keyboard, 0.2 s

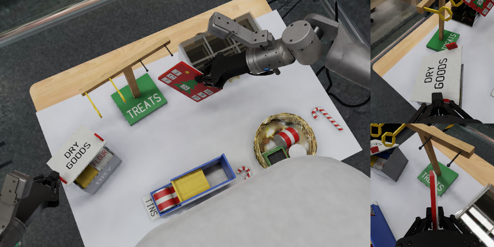R 34 813 344, -79 62 -1, 17 23 96, 10. L -294 828 109, 31 57 76, 92 2 -39, 0. Camera 1012, 0 96 27, 100 0 0

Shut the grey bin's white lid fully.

R> a8 r5 i2 q4 l2 x10 L> d13 f16 s10
